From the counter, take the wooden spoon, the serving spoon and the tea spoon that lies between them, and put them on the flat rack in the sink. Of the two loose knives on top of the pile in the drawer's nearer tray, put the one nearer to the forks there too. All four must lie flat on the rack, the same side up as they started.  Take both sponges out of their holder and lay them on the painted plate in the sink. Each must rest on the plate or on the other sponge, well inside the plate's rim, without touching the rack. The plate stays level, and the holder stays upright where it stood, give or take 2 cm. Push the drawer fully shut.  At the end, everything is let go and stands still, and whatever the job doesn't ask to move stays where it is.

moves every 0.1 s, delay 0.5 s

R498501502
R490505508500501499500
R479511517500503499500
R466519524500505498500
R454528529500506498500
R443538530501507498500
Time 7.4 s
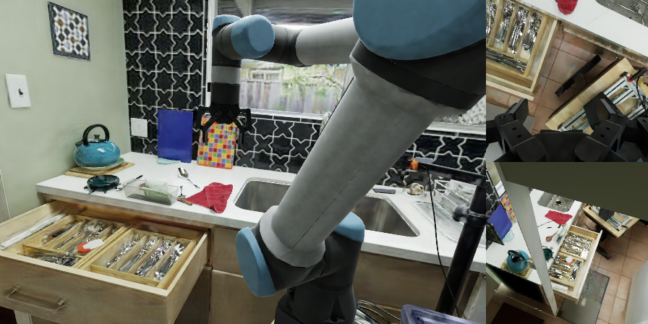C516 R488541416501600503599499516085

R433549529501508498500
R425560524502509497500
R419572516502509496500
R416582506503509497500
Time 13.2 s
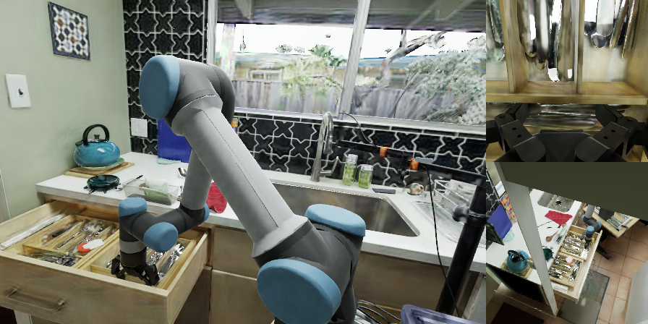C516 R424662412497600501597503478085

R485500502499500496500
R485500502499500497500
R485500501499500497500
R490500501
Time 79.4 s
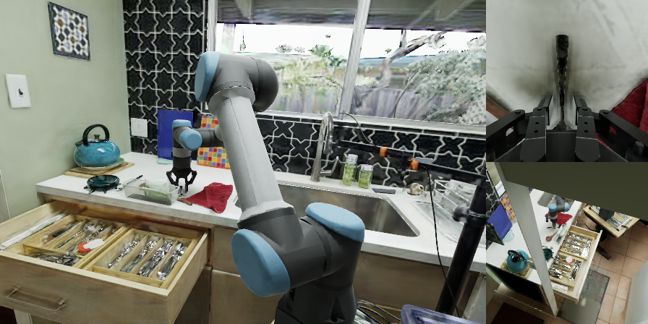C516 R439615506501600500597499525026

R500500500500500500475
R500500500500500500490
R500500500500500500494
R500500500500500500494
R501500500500500500494
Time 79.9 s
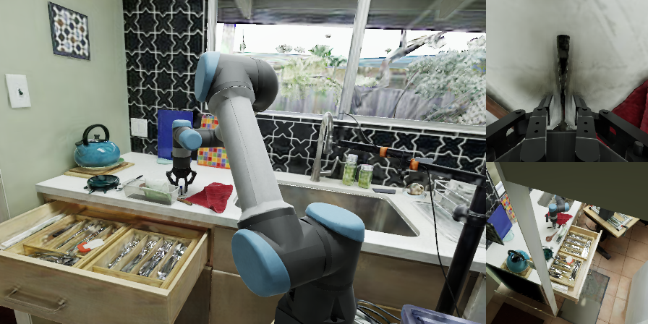C516 R438615506500600500597500525018

hold
hold
hold
hold
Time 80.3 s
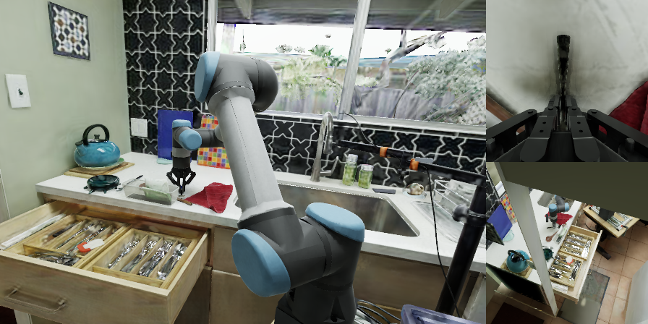C516 R438615506500600500597500525006

R504490504
R507479509
R515465515
R521458518500498500494
R525462516500497500494
R525469512500495500494
R516482506
R508489502
R502495500
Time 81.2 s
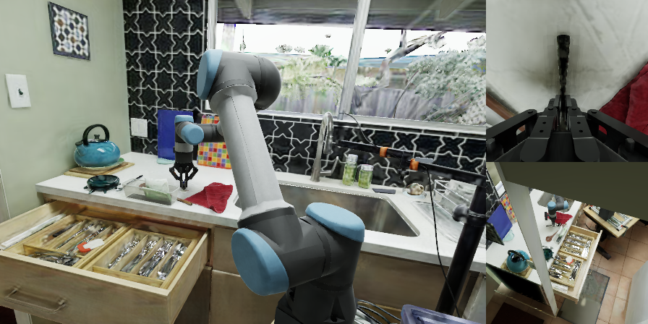C516 R441608509501600500597500526006

R502495500
R501495501
R501495501
R501496501
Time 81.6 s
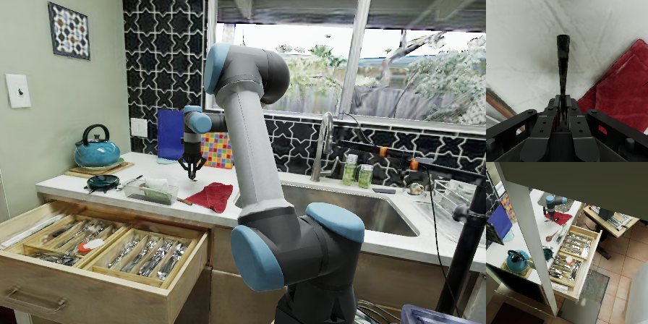C516 R448600513501600500595500530006

R501497500
hold
hold
hold
hold
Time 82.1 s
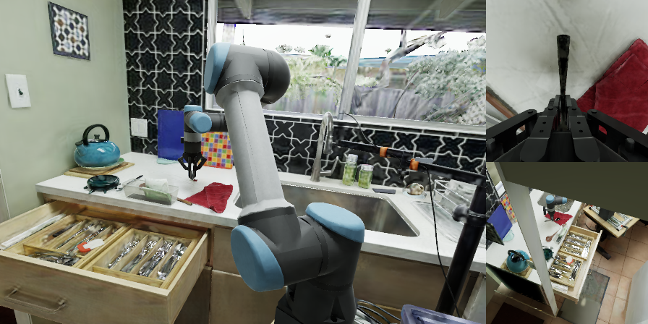C516 R449599513500600500595500530006

R504500502
R515502508500498500494
R532504517500495500494
R549506525500491500494
R563506530501489501494
R574507532501488501494
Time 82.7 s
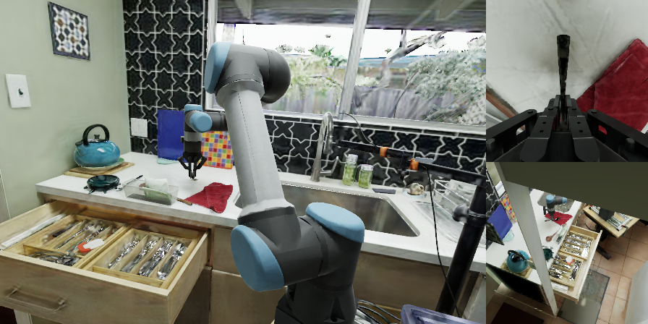C516 R449599513500600500595500530006

R582508531501487501494
R587509529501486500494
R590509525501485500494
R588508520501485500494
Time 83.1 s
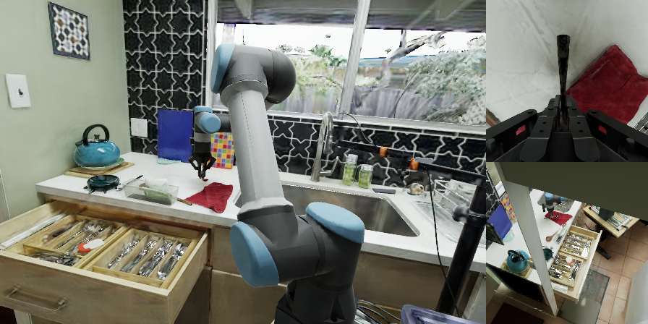C516 R465601520501600499592500539006

R583508515501486500494
R575507510501488500494
R563506507501490500494
R548504504501492500494
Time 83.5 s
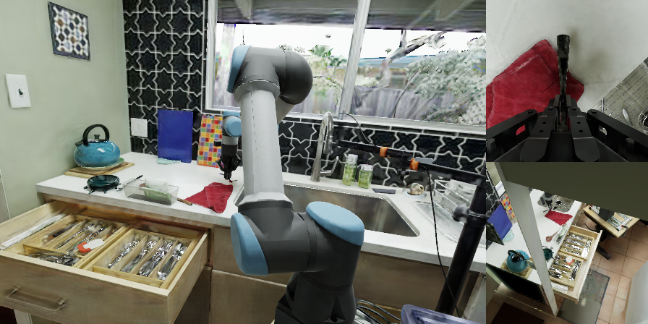C516 R492604529500600499585500552006

R529502503501495500494
R513500502
R503499502
hold
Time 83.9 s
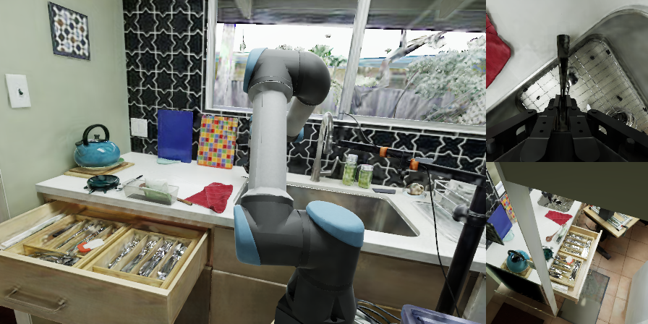C516 R525607534500600499574501567006

hold
hold
hold
hold
